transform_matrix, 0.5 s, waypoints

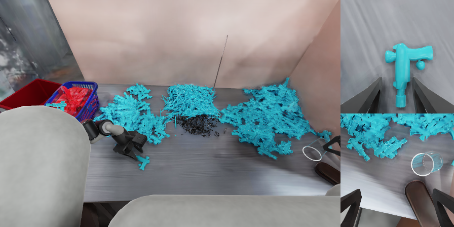R 374 -488 178, 46 12 -88, 25 -97 0, 89. L 427 194 18, -21 -48 -85, -91 41 -1, 37. Base. Camera 64 59 642, 69 0 -72, 1 -100 0
right matrix: 0.851 0.254 0.460 0.374 0.224 -0.967 0.119 -0.488 0.475 0.001 -0.880 0.178; gripper: 0.089
left matrix: -0.355 -0.911 -0.211 0.427 -0.774 0.413 -0.480 0.194 0.525 -0.007 -0.851 0.018; gripper: 0.037
base: 0.000 0.000 0.000

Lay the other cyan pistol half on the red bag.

right matrix: 0.851 0.253 0.460 0.374 0.224 -0.967 0.119 -0.488 0.475 0.002 -0.880 0.178
left matrix: -0.352 -0.910 -0.218 0.423 -0.773 0.414 -0.481 0.194 0.528 -0.001 -0.849 0.013; gripper: 0.035
